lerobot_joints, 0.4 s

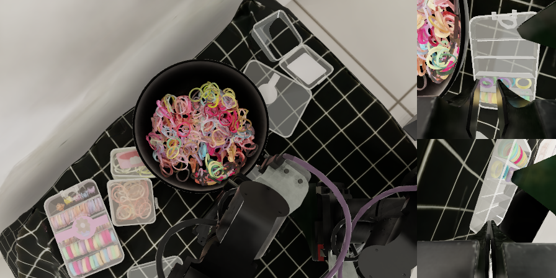R joints 93 108 37 25 36 -61, 109 -37 16, 57 58 -58, 38 45 81, 0. L joints -72 104 56 -9 -5 11, 142 32 20, 26 -49 -83, -96 -20 -18, 21. Camera 138 68 792, 13 -11 -99, -68 -73 -1
{"right_j1.pos": 92.7, "right_j2.pos": 108.3, "right_j3.pos": 36.8, "right_j4.pos": 24.9, "right_j5.pos": 36.3, "right_j6.pos": -60.5, "right_grip.pos": 0, "left_j1.pos": -72.0, "left_j2.pos": 103.9, "left_j3.pos": 55.7, "left_j4.pos": -8.9, "left_j5.pos": -5.2, "left_j6.pos": 10.7, "left_grip.pos": 24}

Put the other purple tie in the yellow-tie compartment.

{"right_j1.pos": 92.7, "right_j2.pos": 108.7, "right_j3.pos": 36.8, "right_j4.pos": 24.6, "right_j5.pos": 35.1, "right_j6.pos": -60.5, "right_grip.pos": 0, "left_j1.pos": -72.1, "left_j2.pos": 97.5, "left_j3.pos": 55.9, "left_j4.pos": -10.1, "left_j5.pos": -5.5, "left_j6.pos": 8.6, "left_grip.pos": 25}
